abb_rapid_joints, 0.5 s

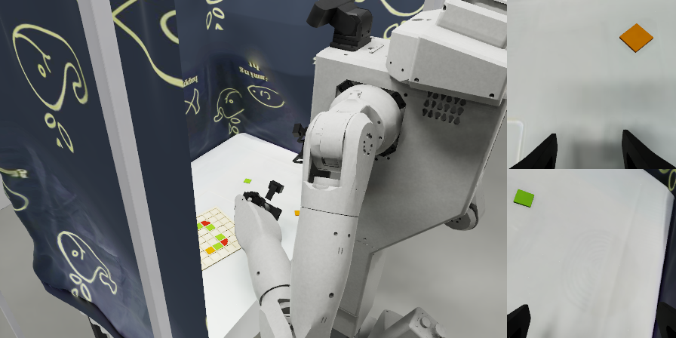R joints 37 -1 -8 141 42 -41 39, 359 -268 134, 77 -2 -64, 31 -86 40, 89. L joints -14 35 -29 -125 -21 28 58, 293 12 44, 9 -69 -72, -99 -1 -12, 46. Camera -275 892 949, 48 -67 -56, -81 -59 0
T_ROB_R: MoveAbsJ [36.6,-0.8,-8.4,140.6,41.6,-41.1,38.7], vmax, fine, tool0;
T_ROB_R: g_MoveTo 89.1;
T_ROB_L: MoveAbsJ [-14.2,35.0,-29.4,-125.2,-21.4,27.9,57.5], vmax, fine, tool0;
T_ROB_L: g_MoveTo 46.4;

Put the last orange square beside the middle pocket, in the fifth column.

T_ROB_L: MoveAbsJ [-3.0,34.7,-39.7,-122.0,-25.0,23.6,67.9], vmax, fine, tool0;
T_ROB_L: g_MoveTo 47.6;
